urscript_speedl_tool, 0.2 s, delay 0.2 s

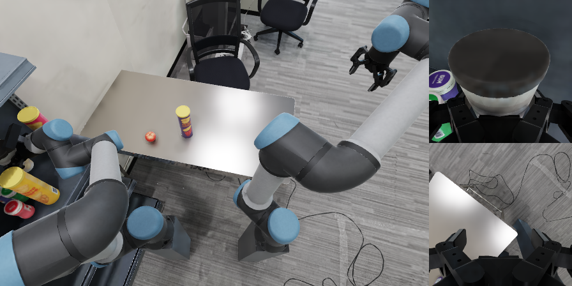R 524 609 600, 0 100 0, 45 0 -89, 85. L -749 776 373, -87 48 -13, -15 0 99, 68. Camera 1124, 0 87 49, 100 0 0

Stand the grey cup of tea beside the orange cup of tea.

speedl(in_tool([0.000, 0.000, 0.000, 0.00, 0.00, 0.00]), a=5) # right
rq_move(0) # right
speedl(in_tool([-0.114, 0.010, -0.203, -0.03, -0.01, 0.01]), a=5) # left
rq_move(172) # left
